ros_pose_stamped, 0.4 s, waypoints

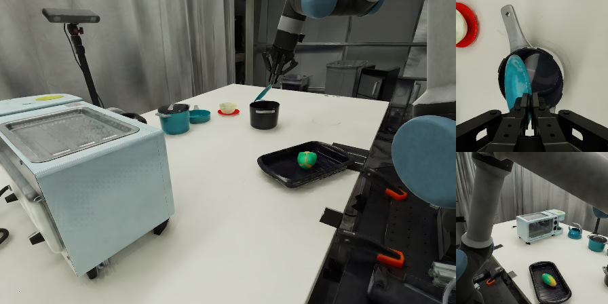R 575 -322 179, 25 6 -97, -94 -20 -26, 3. Camera 187 496 348, 52 -72 -45, -82 -58 -3
pose: {position: {x: 0.5751, y: -0.3221, z: 0.1786}, orientation: {x: -0.772, y: 0.622, z: -0.080, w: 0.105}}
gripper: {position: 0.0029}

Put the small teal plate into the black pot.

pose: {position: {x: 0.5755, y: -0.3213, z: 0.1018}, orientation: {x: -0.771, y: 0.623, z: -0.079, w: 0.105}}
gripper: {position: 0.0004}
